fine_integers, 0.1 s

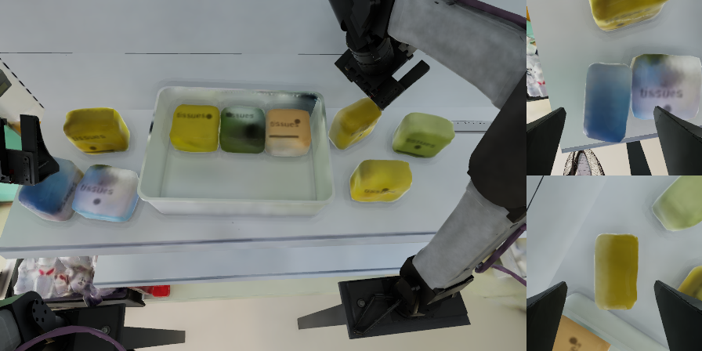R 387 -294 159, 32 -55 -77, -88 -48 -2, 85. L 264 335 156, 64 -14 -75, -21 -98 0, 87. Camera -32 -10 618, 46 -9 -88, -10 -99 5
38679,-29399,15931,22979,-13774,8496,8549,26357,33481,15601,28515,-3035,10734,8651

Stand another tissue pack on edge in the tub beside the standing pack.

38699,-29387,15957,22998,-13747,8478,8654,26147,33464,14381,28381,-3485,10637,8666
